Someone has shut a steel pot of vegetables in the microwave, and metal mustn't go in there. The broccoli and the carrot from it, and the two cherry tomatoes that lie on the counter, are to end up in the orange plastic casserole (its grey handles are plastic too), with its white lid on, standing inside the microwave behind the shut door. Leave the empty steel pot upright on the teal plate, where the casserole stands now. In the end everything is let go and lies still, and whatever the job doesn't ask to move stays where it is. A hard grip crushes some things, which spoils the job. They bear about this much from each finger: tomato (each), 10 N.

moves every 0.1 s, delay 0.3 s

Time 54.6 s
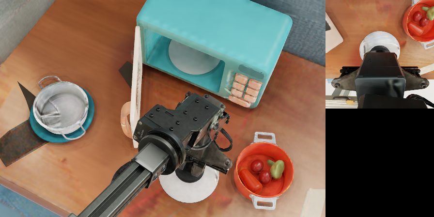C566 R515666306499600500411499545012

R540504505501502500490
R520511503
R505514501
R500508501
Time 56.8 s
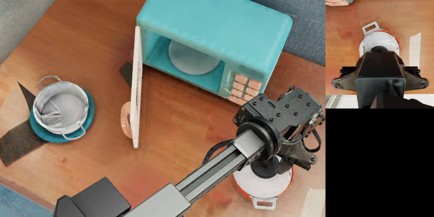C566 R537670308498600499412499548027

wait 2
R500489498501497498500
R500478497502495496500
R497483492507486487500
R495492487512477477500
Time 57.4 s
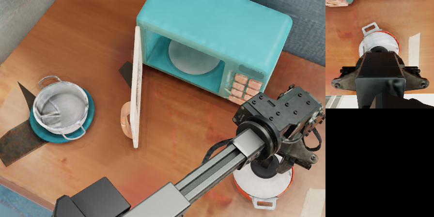C566 R537670308499600498412500548027

R492500482512476474500
R493502480512477474500
R494503480509478473500
R494504480507479472500
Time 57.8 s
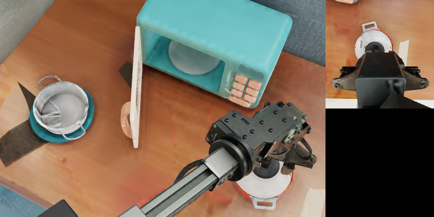C566 R536666304525596515405521523027

R493506479505479471500
R492507478504480470500
R491509477502482469500
R491512475500485468500
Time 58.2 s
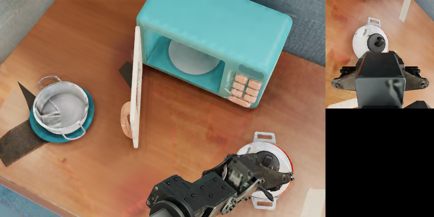C566 R533669298553575539419559496027

R494516476499489471500
R496522478497492474500
R502521489498497486500
R508520497
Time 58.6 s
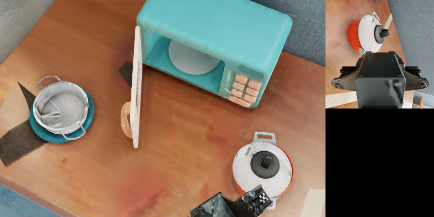C566 R530671291570542557462590481027

R507509501
R504502499
R502499498
R502499498
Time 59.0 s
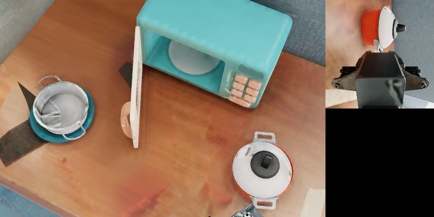C566 R530678289572537559472593477027

R501499498
R502498498
R501499499
hold
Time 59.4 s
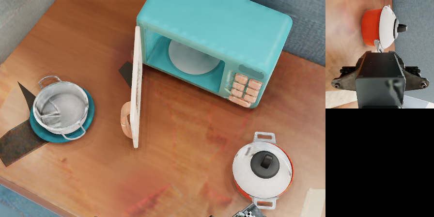C566 R531678289572536559472593477027

hold
hold
R505503504
R510506510
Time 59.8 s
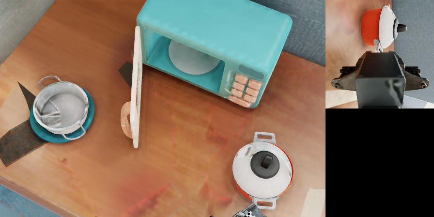C566 R531678289573536559473593477027

R510506512
R508507511
R504504507500499500491
R501503503499499500491
R499502503499499500485
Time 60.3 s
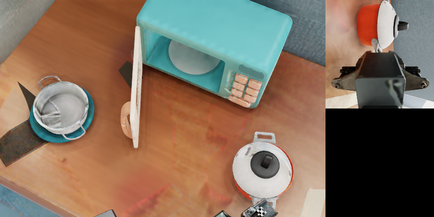C566 R536680292574534558474594478027

R499501503500499501489
R498500503502499496495
R498497503504499491500
R497497503504498488500
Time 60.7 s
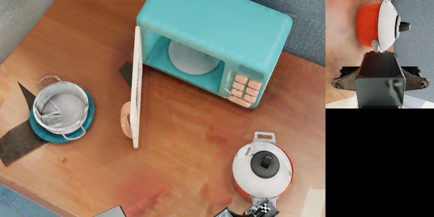C566 R536680292574535558474594477009

R496497504505498487500
R497498504505499490500
R499499504503499492500
R499499504502498495491
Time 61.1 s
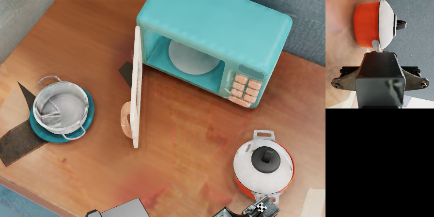C566 R537678293578516560492598483009

R499500503501499499491
R499499503
R499498503
R495490504506496501500
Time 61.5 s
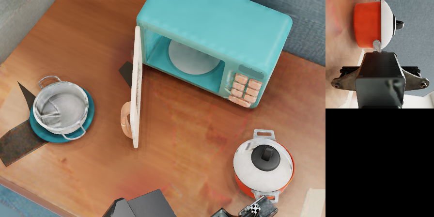C566 R537678293579510561499599486003

R491481505511494503497
R487482507511494503497
R485485509510495501497
R489492507506496500497
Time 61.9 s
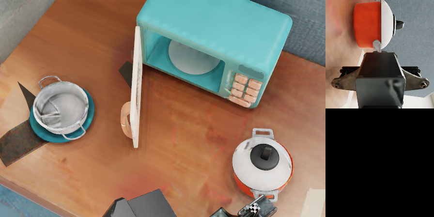C566 R535676294576507564497600492003

R494495504503498500497
R498495501
R498495500
R499495499
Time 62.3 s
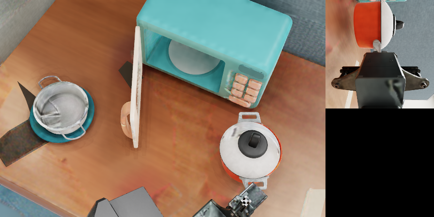C566 R532674297574505567497600497003

R498496500
R499496500
R500498500
hold
hold
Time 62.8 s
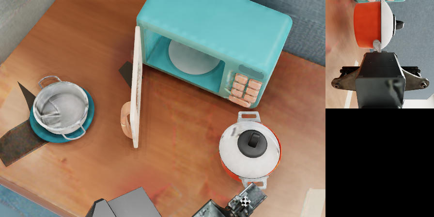C566 R532673297574504568497600498003

hold
R492499510499494499497
R485500520498489498497
R474501533498483498497
R466503541498478499497
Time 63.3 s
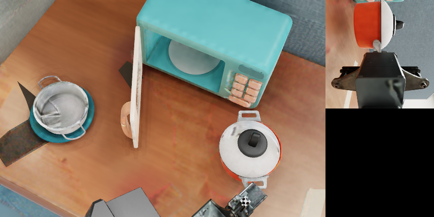C566 R532673297573503568497600499003

R464503544498477500497
R468502543499478499497
R477503544499481499497
R487503544499485500497
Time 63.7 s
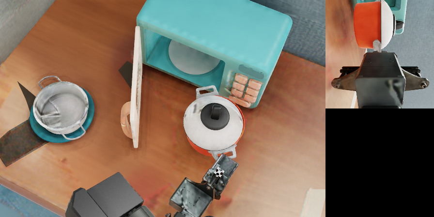C566 R520673312552504585497600497003

R495504539500489500497
R500504535500492500497
R504506532498495500497
R506504530499497500497
